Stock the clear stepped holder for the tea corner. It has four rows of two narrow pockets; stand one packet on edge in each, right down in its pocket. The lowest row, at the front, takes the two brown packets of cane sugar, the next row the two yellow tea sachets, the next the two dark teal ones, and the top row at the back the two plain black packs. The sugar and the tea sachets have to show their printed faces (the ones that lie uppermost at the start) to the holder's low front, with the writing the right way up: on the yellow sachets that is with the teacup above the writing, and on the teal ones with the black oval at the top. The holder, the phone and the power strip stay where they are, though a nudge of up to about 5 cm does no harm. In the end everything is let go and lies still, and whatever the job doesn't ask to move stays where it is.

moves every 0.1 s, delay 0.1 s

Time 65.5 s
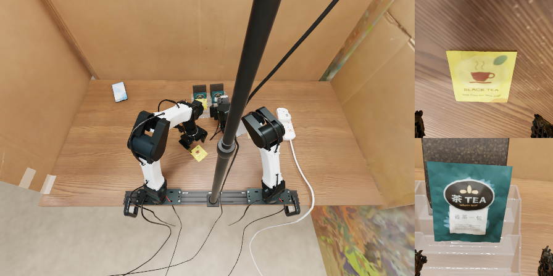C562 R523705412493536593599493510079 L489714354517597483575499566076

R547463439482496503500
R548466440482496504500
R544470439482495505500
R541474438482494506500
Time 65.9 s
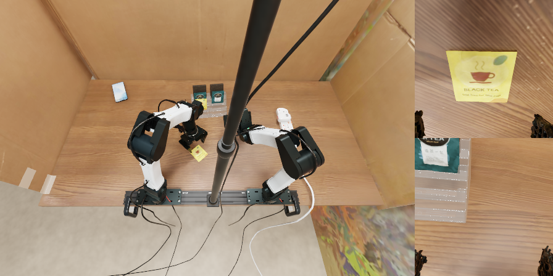C562 R541698388494562578599492514079 L489714354517597483575499566076

R539476439483495506500
R538478440483494505500
R527481453488494505500
R517481468493494505500
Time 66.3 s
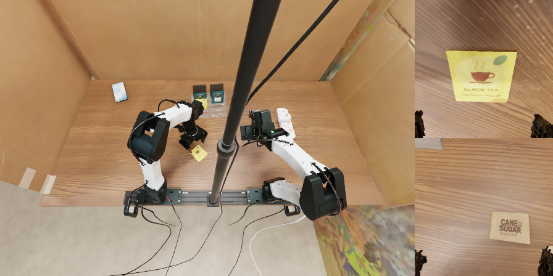C562 R556694367494579561599497514079 L489714354517597483575499566076

R504482488499494505500
R498481499503495505500
R495481506505496504500
R496481506505498503500
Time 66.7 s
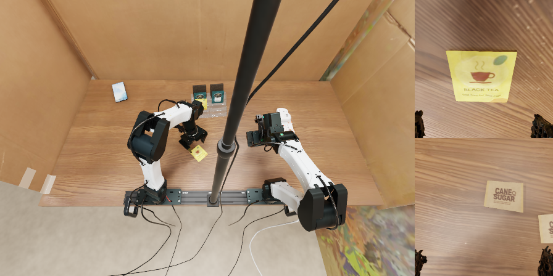C562 R560694360490583554598501518079 L489714354517597483575499566076

R497481506505499503500
R497481506505499503500
R498485505504499502500
R499492502
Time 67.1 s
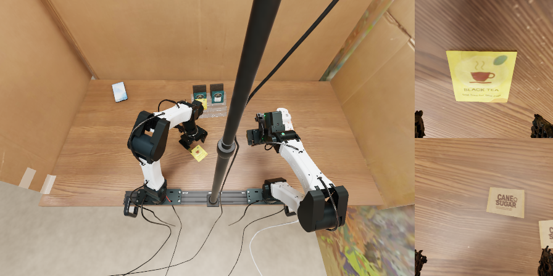C562 R559691361488581557598502518079 L489714354517597483575499566076

R499497500
hold
hold
hold
